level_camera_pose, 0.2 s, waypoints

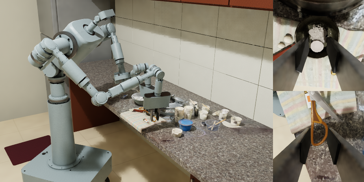R 109 777 1648, -7 97 24, 96 0 26, 31. L 94 803 1834, 10 99 8, 61 0 -79, 34. Camera 845, 0 34 94, 100 0 0
R527694662493597524596500526031 L523701708510599508561500421034

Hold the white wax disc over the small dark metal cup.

R527694662493597524596500526020 L524702709510599508558500419031
